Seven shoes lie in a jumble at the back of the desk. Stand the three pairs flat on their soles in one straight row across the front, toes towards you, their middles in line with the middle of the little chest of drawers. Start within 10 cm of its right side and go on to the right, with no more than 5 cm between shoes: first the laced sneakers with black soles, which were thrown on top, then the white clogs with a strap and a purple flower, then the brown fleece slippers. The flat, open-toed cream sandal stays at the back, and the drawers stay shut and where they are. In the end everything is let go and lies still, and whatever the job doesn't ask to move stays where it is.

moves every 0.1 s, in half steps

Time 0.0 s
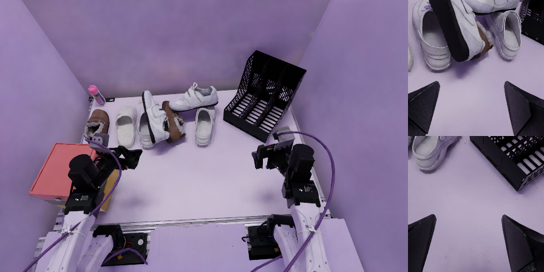C558 R549678345466536587594509533083 L425671343532519593592471475083

R485496506488500511482 L493472495505496504500
R472492511476502523482 L488444491509492509500
R450482521460504539487 L455426481510478517500
R433466528449506549500 L424416474508462527500
R422460532442512555500 L389432461500448537500
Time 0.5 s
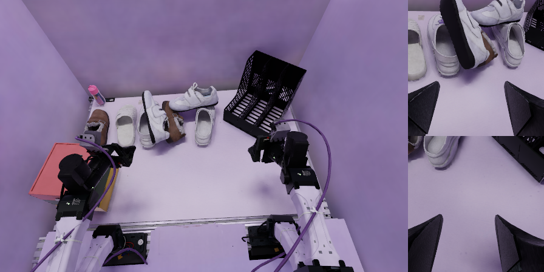C558 R542678349460549577591530528065 L420659341522515596596478482083

R416466533434518558500 L368450452490436540500
R407470531428524556500 L368470440483436539500
R404474533424528553500 L377482431479438537500
R399478536423532550500 L414498445481456527500
R395482538419536547500 L447506463485474518500
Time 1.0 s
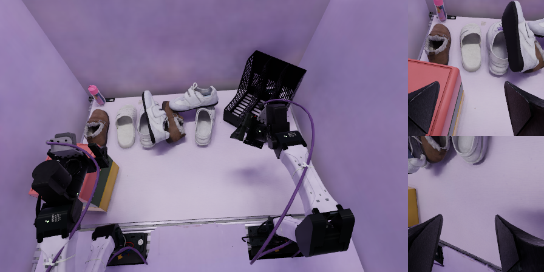C558 R524675358450565557578562497065 L400649331486519597599497515083

R388488542418540541500 L475516484489488509500
R383490545417544537500 L486514492491492505500
R377498543419548531500 L489506497496494505500
R375504542419550527500 L492502498497496504500
R371514540421554523500 L493498499
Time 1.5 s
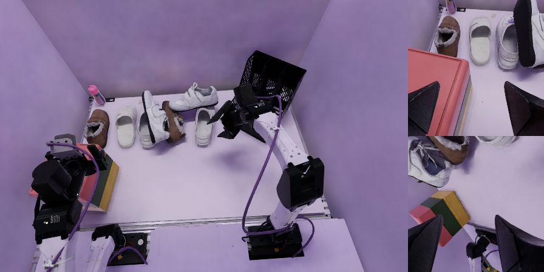C558 R500676370446577534559564451065 L398651329481523595598501519083

R367522540424554520500
R363542533428554515500
R358556529432552510500
R368570518446544505500
R379578513455538502500
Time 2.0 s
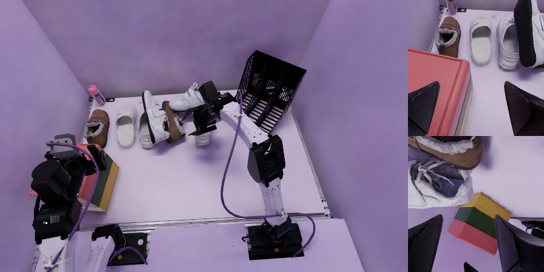C558 R473689377447583517539541418065 L398651329481523595598502519083

R399572504470528500500
R413560505482522501500
R444530506492516502500
R467502511499510503500
R484482513503508505500
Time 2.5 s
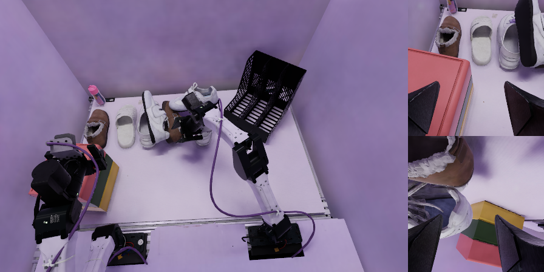C558 R460701376450586511532530410065 L398651329480523595598502520083

R492476514505506504500
R493482508
R495484507
R496486505
R497490502
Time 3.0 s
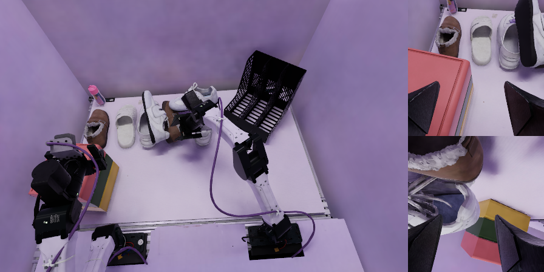C558 R460699378449585514529532410065 L398651329480523595598502520083

hold
hold
hold
R479508500498498501500
R461516499
R447530500
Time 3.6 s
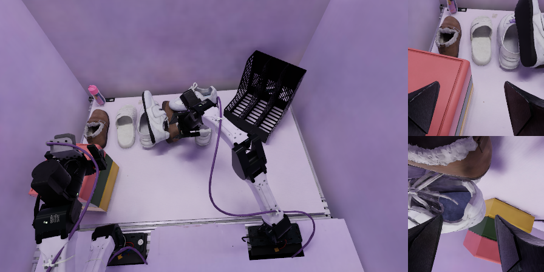C558 R457698380448584516528535410065 L398651329480523595598502520083

R447552491495498498500
R455558489492500498500
R463552495
R470534503
R473522506
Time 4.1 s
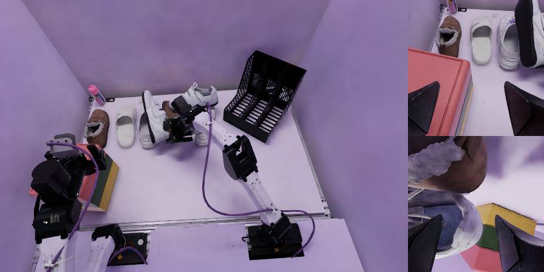C558 R448706378448585512529531409065 L398651329480523595598502520083

R481516504
R485514502
R491512500
R492512502
R493510499501498502460
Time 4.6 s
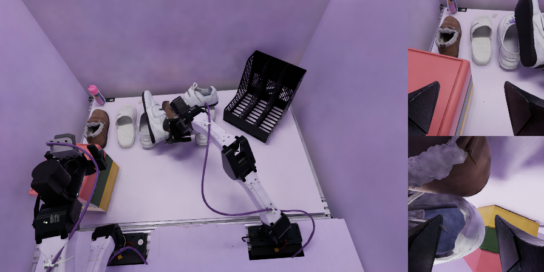C558 R447707378449585513528531409059 L398651329480523595598502520083

R493510499501498502460
R493510499500498500460
R495510498500498500472
R496508500502498499474
R497498504503500501477
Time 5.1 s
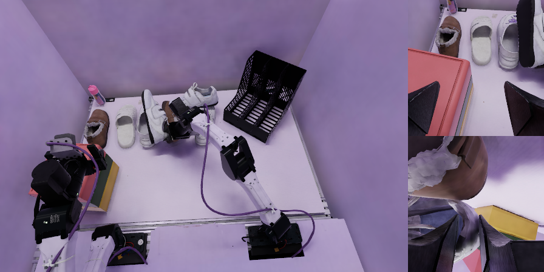C558 R446709378448585512529530409024 L398651329480523595598502520083

R498498505503500501477
R497498504503500501477
R500486496
R500474488503498501490
R504456475
R506436462503496501490
R508414448503494501490
R511392437501492502490
R508392449503494505490
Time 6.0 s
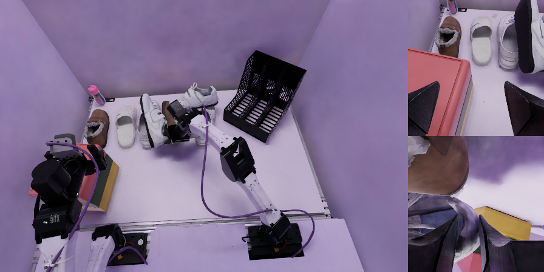C558 R447708372453588509532526409024 L398651329480523595598502520083

R506392469507496512490
R504400486510498513490
R503412494508498514490
R502420495508498514490
R500420496508498514490
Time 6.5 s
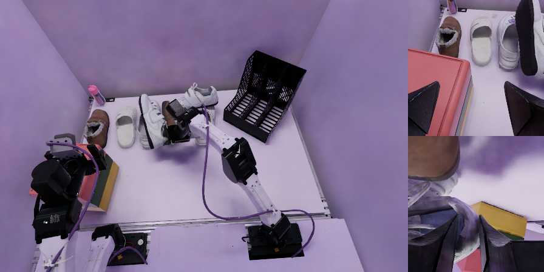C558 R448705370453588508533526409024 L398651329480523595598502520083

R500420496508498514490
R499426498508498514490
R498446497506498510490
R498472497502498508490
R496500497
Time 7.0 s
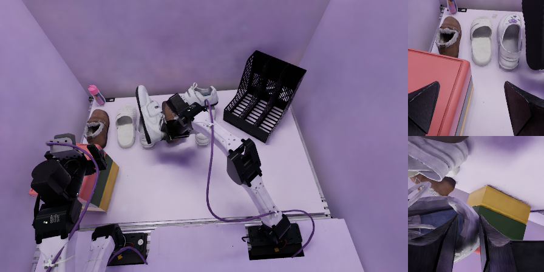C558 R447693369447584512532532411024 L398651329480523595598502520083

R498518501
R497520502
R496516505
R496514505
R496514505
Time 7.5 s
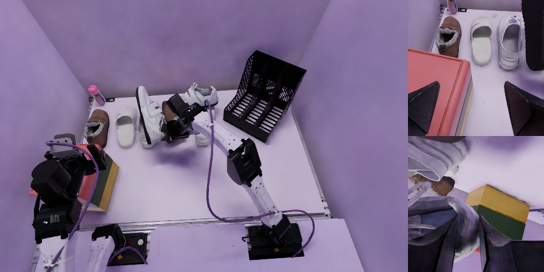C558 R447693368447584511532532411024 L398651329480523595598502520083

R497514504
R499514503
R501514502
R500514500
R500514500
R500514500
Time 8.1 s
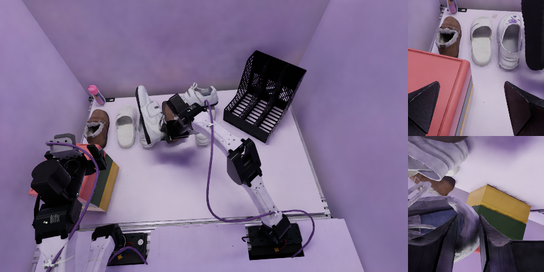C558 R447694369447584512532532411024 L398651329480523595598502520083

R500512500
R500506500
hold
hold
hold
R498480497511488503490
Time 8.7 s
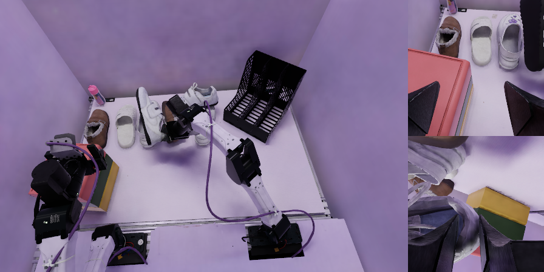C558 R447695369448584511532532411024 L398651329480523595598502520083

R495466491522476506490
R500444491540460510490
R501424490553448514490
R516414496564440512490
R523396501575434515490
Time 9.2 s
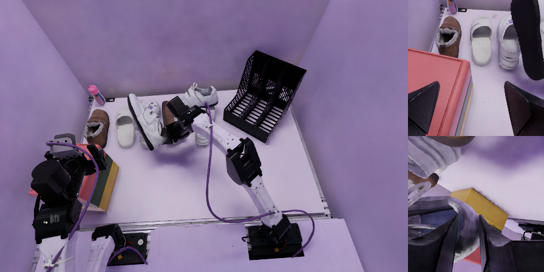C558 R447697367445583512552545428024 L398651329480523595598502520083

R540404514581430514490
R552426524581430510490
R560456530583430504490
R564480533581430501490
R558486530581430498490
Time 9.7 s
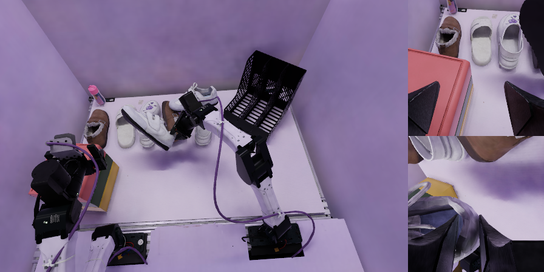C558 R458696372438576520573565477024 L398651329480523595598502520083

R552476531583430502490
R532460525587430504490
R517446518587430509490
R489440501587432509490
R467440486585432510490
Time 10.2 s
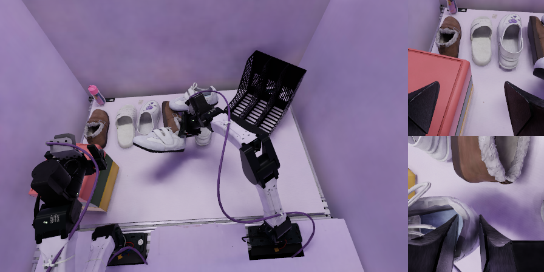C558 R465701376432569526573559535024 L398651329480523595598502520083

R447442470583434509490
R431444458581434510490
R421442445575436511490
R422440443571440513490
R430438448565450514490
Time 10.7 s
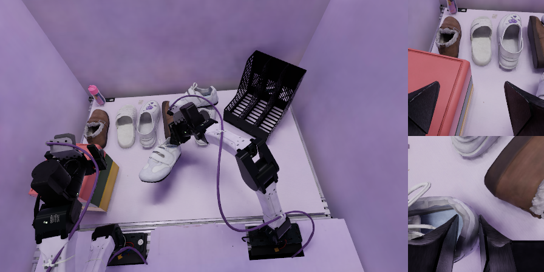C558 R454702368422558523549535580024 L398651329480523595598502520083

R438436454560456517490
R444436458554462518490
R447438458549466518490
R452442458545470519490
R454446459540474519490
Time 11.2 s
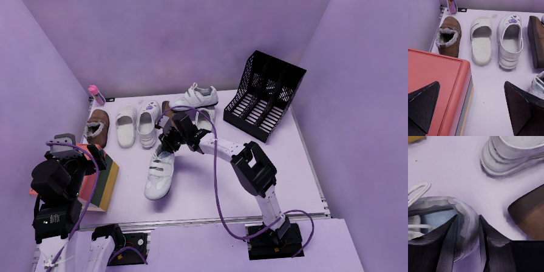C558 R445702361415549519528512595024 L398651329480523595598502520083

R458454462538476518490
R463458466533480518490
R470468475528484517490
R476478481520490516490
R483488489514494513490
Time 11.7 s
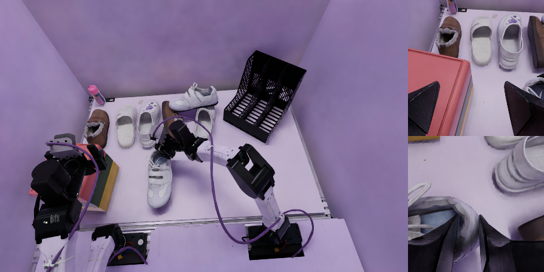C558 R440704356411542516516497599024 L398651329480523595598502520083

R487498493508498510490
R490504494504498507490
R490514494
R492524493
R493530492
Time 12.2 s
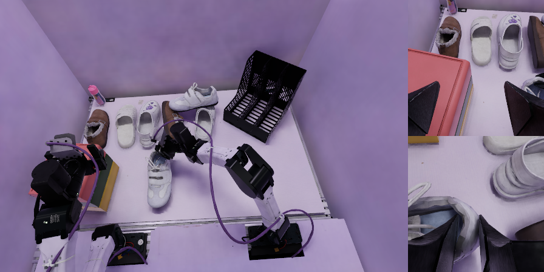C558 R439705356409538517515493599024 L398651329480523595598502520083

R495532491
R495526491
R493520492
R493518492
R493514492
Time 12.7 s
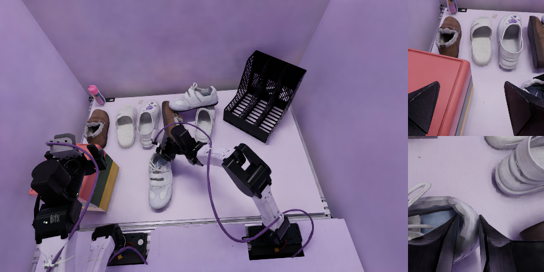C558 R439709356409538516515493599024 L398651329480523595598502520083

R495512491
R497510490
R497510490
R497512490493502499490
R498510492493502499490
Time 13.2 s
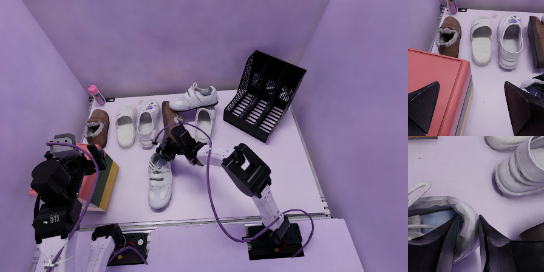C558 R439709356409538516514493599024 L398651329480523595598502520083

R498510492493502499490
R498510492495502498490
R499508494
R501506497
R503504501
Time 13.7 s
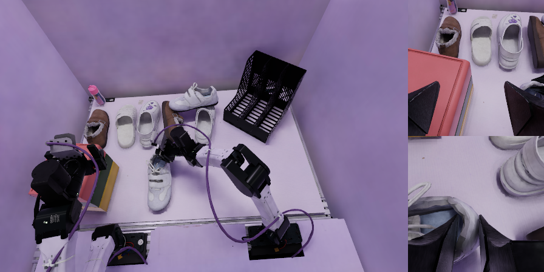C558 R438710355409538515514495599024 L398651329480523595598502520083

R502502503
R503500505
R502500503
R502500503
R502500503
R502500503
R502500503
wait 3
R501500502500500500540
R501500502500500500540
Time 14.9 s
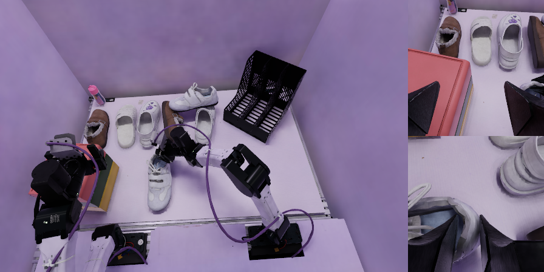C558 R438710355409538516515496599043 L398651329480523595598502520083

R501500502500500500539
R501500502502500499507
R501502502
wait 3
R525478495
R549456489
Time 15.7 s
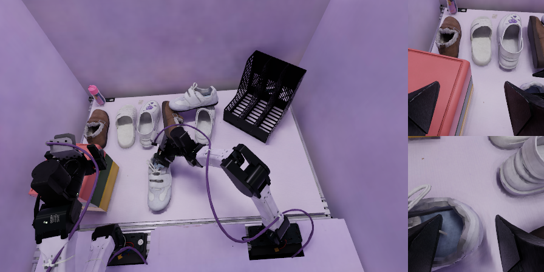C558 R439710355409538516515496599066 L398651329480523595598502520083

R579426497499506498500
R601394508500510500500
R601394567495534498500
R600418609487552493500
R596458636475570489500
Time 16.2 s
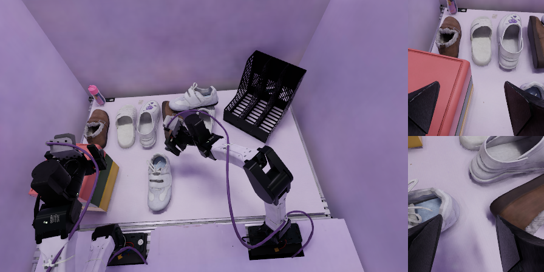C558 R455692365412537531532495595066 L398651329480523595598502520083

R598480651467582486500
R607488651465590487500
R615502649464594488500
R630508638466596492500
R641502630468596495500
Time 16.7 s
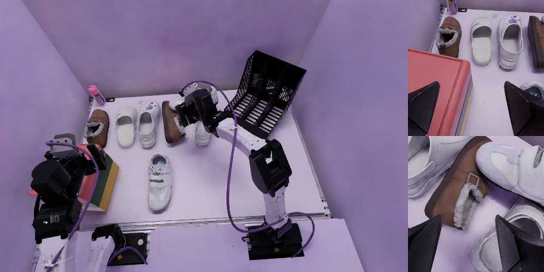C558 R473683396440545566575505566066 L398651329480523595598502520083

R650492622474596498500
R656480617480598502500
R652486605486592503500
R645494596489586504500
R607532585490564503500
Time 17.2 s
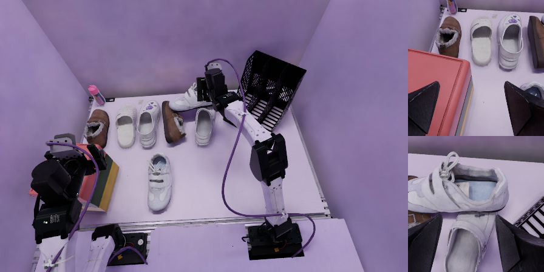C558 R498674419479546586598511518066 L398651329480523595598502520083

R571562575489546501500
R539566545488528500500
R518552520490516499500
R513524502493510499500
R509498500498506501500
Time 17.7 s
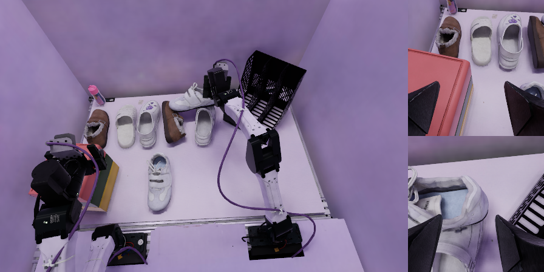C558 R504683427491550586599511504066 L398651329480523595598502520083

R509496500
R507496501
R506496499
R504496500
hold
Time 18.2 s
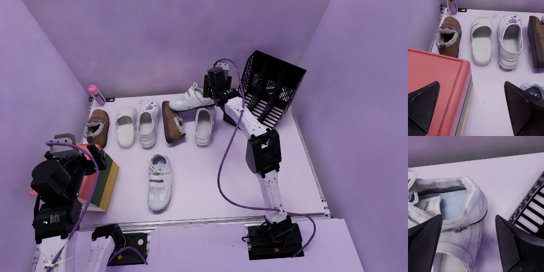C558 R505683427492550586599511502066 L398651329480523595598502520083

hold
hold
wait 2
R501508506503498501500
R503516514504496503500
R501530527506494503500
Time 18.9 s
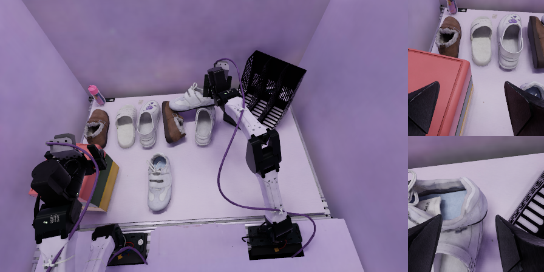C558 R505682428492549587599512502066 L398651329480523595598502520083

R504546539507490505500
R498562547505490504500
R492574551501490502500
R484576545499492498500
R479556541502492499500
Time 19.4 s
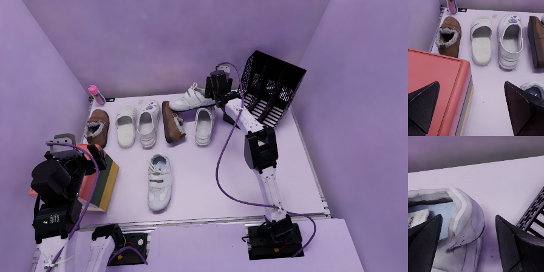C558 R506693435491549587599514502066 L398651329480523595598502520083

R482530533504492500500
R486514528504492500500
R488510523504492500500
R491512517502492499500
R495518507499492498500
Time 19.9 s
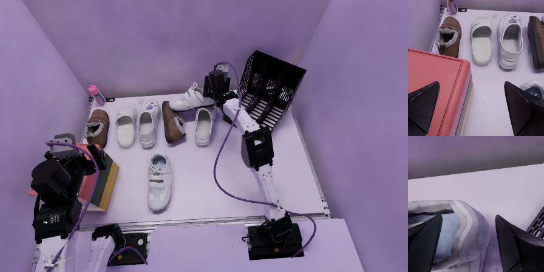C558 R504694439490546588599515503066 L398651329480523595598502520083

R496518505499494498500
R497518504498494497460
R499518503498494497460
R499518503498494497460
R498520501498494497468
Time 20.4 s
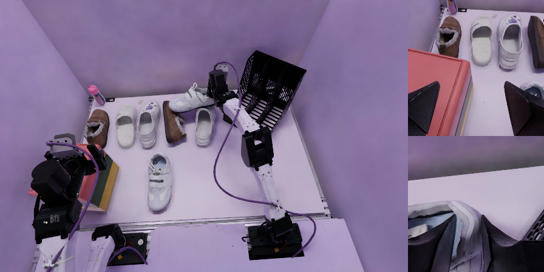C558 R503694440489546588599515504030 L398651329480523595598502520083

R498520501498496497471
R500520500496496497471
R502520499496498497471
R508506498
R514494497
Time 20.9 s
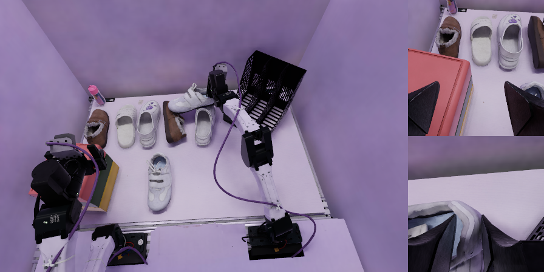C558 R502694440487545588599516507030 L398651329480523595598502520083

R520474496
R525454495498502497490
R529432495
R529410495504502503490
R520412498507502505490
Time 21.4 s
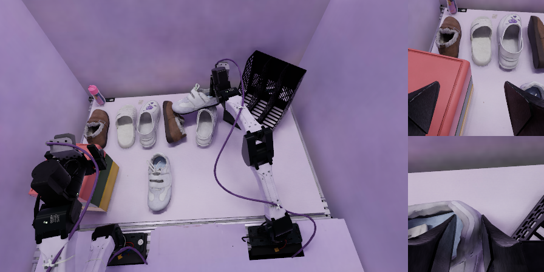C558 R508693439490551585599510506030 L398651329480523595598502520083

R507416501512502509490
R496418505516502512490
R489420504516500512490
R489420504516500512490
R489420504517500514490
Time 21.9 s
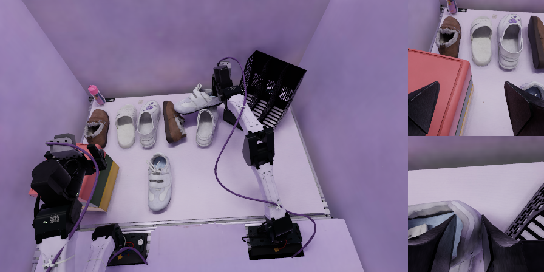C558 R509692439490553584599509506030 L398651329480523595598502520083

R488424507517502514490
R490430506516502512490
R490432508516502512490
R494442506513502511490
R495454503511502508490
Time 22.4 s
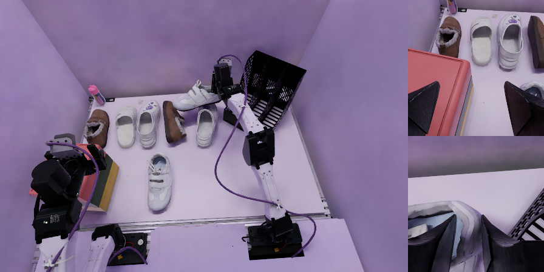C558 R509688440489549586599512506030 L398651329480523595598502520083

R497462502508500507490
R498466501506500503490
R503478501
R500490500
R499504498
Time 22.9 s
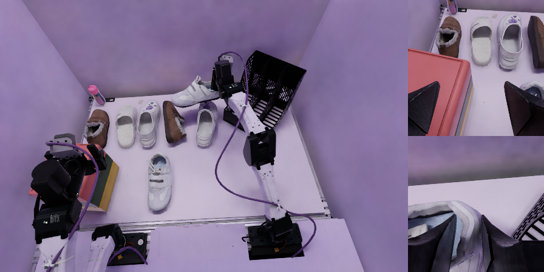C558 R508682440488546588599514506030 L398651329480523595598502520083

R502510499
R502512499
R502510499
R499510498
R500510500
R502510499
R502510499
R502510499
R500510500
R478476494506496506490
R454444487511490515490
R420410471517480523490
R390376454521468530490
R355370425521452530490
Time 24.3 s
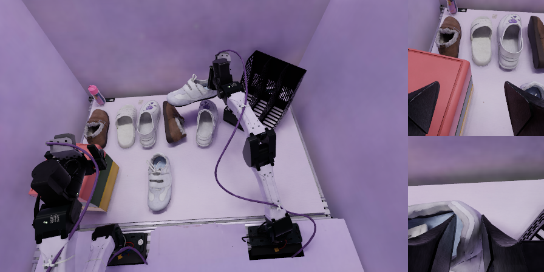C558 R501675437479541589597520514030 L398651329480523595598502520083

R335382402517438527490
R330422384512426518490
R332458376508420510490
R338488373510416506490
R344498372515414503490
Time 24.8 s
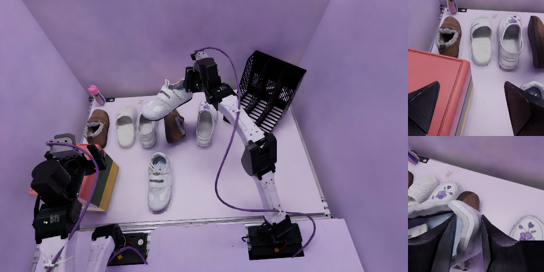C558 R471661416440532573580528554030 L398651329480523595598502520083

R346496368520416507490
R347480365523420512490
R350492366518430515490
R353512367511438512490
R363544368500450509490
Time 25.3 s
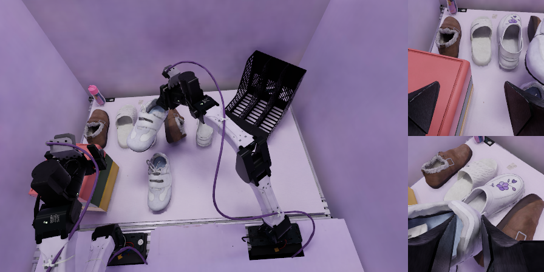C558 R443662392413524543549527583030 L398651329480523595598502520083

R373572371490458503490
R385590381487466498490
R394598387486472496490
R403604400490476494490
R410620413493478492490
